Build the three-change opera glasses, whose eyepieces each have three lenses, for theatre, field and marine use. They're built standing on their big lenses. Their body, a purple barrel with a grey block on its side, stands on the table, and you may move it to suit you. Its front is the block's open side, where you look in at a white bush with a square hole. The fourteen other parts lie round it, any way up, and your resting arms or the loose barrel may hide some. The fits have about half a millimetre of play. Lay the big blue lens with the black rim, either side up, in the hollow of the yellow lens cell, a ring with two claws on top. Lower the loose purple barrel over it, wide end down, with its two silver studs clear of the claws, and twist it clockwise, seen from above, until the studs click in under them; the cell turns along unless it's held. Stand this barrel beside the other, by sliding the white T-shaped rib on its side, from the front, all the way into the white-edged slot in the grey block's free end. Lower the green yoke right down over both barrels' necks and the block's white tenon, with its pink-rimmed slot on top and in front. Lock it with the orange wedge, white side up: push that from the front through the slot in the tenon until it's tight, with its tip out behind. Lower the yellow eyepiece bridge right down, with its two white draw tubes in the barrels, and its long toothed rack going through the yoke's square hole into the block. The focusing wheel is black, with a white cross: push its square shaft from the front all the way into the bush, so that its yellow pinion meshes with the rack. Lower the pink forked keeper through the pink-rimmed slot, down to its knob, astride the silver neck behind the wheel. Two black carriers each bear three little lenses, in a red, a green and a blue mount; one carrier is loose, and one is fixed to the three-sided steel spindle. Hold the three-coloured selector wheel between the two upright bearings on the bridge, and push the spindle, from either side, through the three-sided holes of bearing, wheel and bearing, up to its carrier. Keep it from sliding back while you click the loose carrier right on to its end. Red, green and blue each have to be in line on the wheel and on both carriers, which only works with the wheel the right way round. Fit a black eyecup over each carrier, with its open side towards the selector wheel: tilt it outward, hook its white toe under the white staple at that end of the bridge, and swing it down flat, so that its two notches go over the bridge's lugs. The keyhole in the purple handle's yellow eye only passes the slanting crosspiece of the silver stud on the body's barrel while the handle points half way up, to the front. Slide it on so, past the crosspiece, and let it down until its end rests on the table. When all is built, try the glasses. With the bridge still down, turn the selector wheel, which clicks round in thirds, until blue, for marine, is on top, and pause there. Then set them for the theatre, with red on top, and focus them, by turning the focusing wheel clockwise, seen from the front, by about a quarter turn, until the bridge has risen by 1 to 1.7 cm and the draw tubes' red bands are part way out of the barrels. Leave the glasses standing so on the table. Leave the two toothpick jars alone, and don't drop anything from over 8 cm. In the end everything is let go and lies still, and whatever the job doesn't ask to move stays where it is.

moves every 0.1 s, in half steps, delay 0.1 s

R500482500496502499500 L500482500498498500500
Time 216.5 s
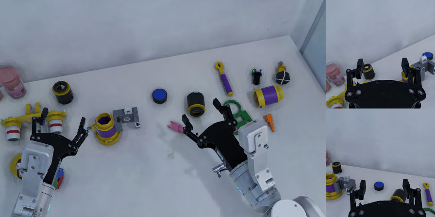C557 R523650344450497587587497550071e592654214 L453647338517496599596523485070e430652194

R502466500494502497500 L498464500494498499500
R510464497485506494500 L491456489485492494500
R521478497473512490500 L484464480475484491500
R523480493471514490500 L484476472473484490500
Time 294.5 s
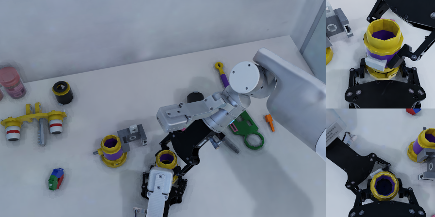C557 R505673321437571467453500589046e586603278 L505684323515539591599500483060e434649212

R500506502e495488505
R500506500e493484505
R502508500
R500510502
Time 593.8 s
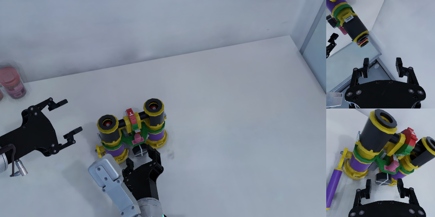C557 R490670327485539591580450534050e580633263 L461632329555542572455442568049e394575213

R500506498
R500504498
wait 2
R501510506
R502514512
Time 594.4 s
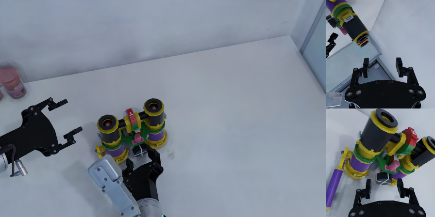C557 R490671327485539591580451535050e580635262 L461632329555542572455442568049e394575213

R504514515
R503510510e499522478
R503508510e499526474
R505520505
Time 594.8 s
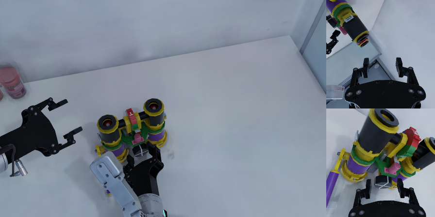C557 R491673329485539591580450535050e580636260 L461632329555542572455442568049e394575213

R505512507
R503506506
R503506506e498518482
R501504506502500498460e498518482
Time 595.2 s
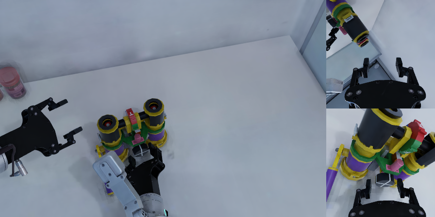C557 R491675331485538591579450534050e580638258 L461632329555542572455442568049e394575213

R502508498498502500460
R500502498500500500462
R500500498500500500465
R500502498500500500465
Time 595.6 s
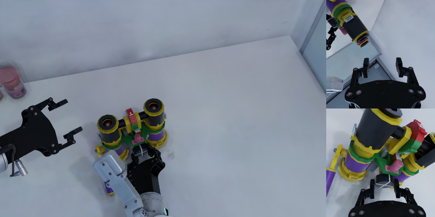C557 R491675331485538591579450534036e581640256 L461632329555542572455442568049e394575213

R500502498500500500465
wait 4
R500500500494500513490
R500498500488498527490
R500498500484498532490
R502498500484498532490e531510478
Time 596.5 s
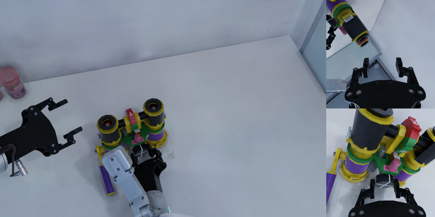C557 R491675331478542588586465538036e584640255 L461632329555542572455442568049e394575213

R502500500486498532490e532512474
R502500500485498534490
R502500500484498532490
R502500500484498532490
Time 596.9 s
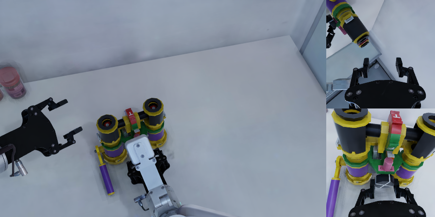C557 R491675331466545583591492542036e590641251 L461632329555542572455442568049e394575213

R502498500486500532490
R504500501486500532490
R504500501486498532490
R504498501486498530490
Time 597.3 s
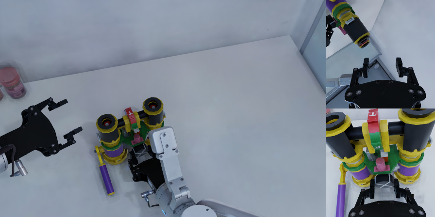C557 R490675330453544576588522542036e595642247 L461632329555542572455442568049e394575213

R504498501486498530490
R504498503486498532490
R504500503486500532490
R504500503486500530490e507512475
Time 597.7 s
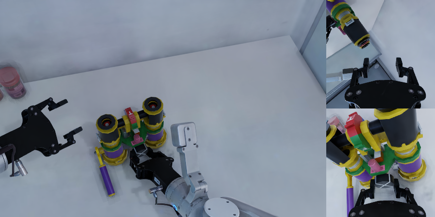C557 R490675330443540571581544540036e599642244 L461632329555542572455442568049e394575213

R503500504486498530490
R503500504484500532490
R504498503484500532490
R506500503486500532490
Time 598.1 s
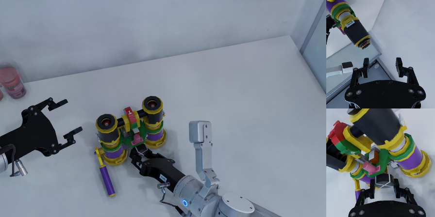C557 R490675330432532565565569533036e600644239 L461632329555542572455442568049e394575213

R505500505486500532490
R503500504486500530490
R503500504492500517490
R503500504
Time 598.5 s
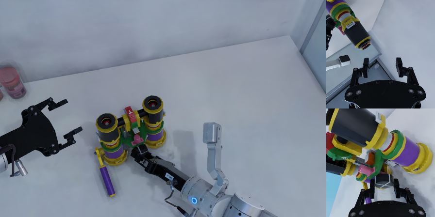C557 R490675330426526563552581528036e600645237 L461632329555542572455442568049e394575213

R503500504
R503500504
R503500504
R503500504
R503500504
R503500504
R502500502
R502500502500500500516
R502500502500500500516
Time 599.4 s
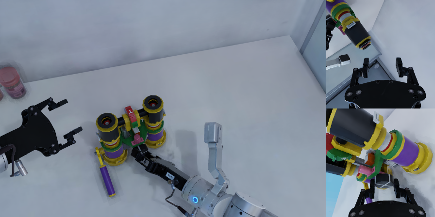C557 R490675330426525563552581528042e600645237 L461632329555542572455442568050e394575213

R502500502500500500513
R496496497
R497496496
R496498497
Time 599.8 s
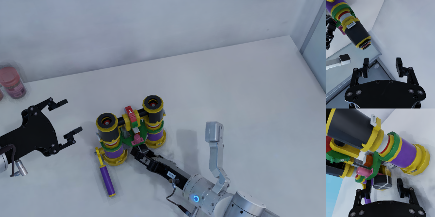C557 R491675331426525563552581528049e600645237 L461632329555542572455442568050e394575213

hold
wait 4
R519490494
R536480489
R550476486507498491500
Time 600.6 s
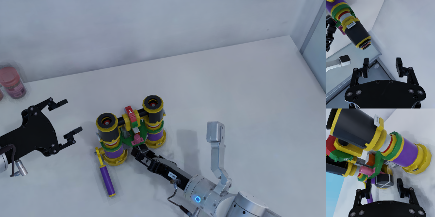C557 R493673329426525562551581528049e603643236 L461632329555542572455442568050e394575213

R554474485513494481500
R553470493515490476500
R549466498520488472500
R546460504522488471500
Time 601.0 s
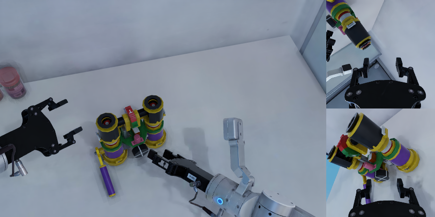C557 R503668327426531560561569540049e613637236 L461632329555542572455442568050e394575213

R544460504520488470500
R543458508520490470500
R543456510522490473500
R541456509522488473500
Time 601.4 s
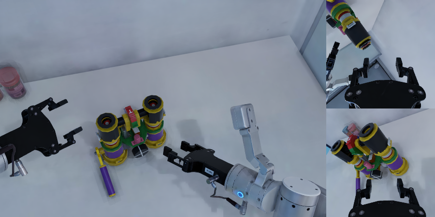C557 R512660328429538559570548553049e621627238 L461632329555542572455442568050e394575213

R541458507520488470500
R541454507522488471500
R541454509522488473500
R541456509520488472500
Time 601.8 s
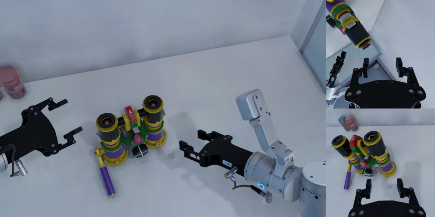C557 R521652329433546558572522566049e628617239 L461632329555542572455442568050e394575213

R541456509522488473500
R537458509519488474500
R533464506517490476500
R519474507512494487500
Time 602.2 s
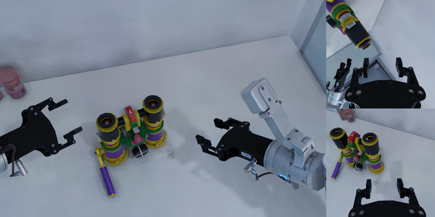C557 R528645330436550559568501573049e631610239 L461632329555542572455442568050e394575213

R506490503
hold
hold
hold
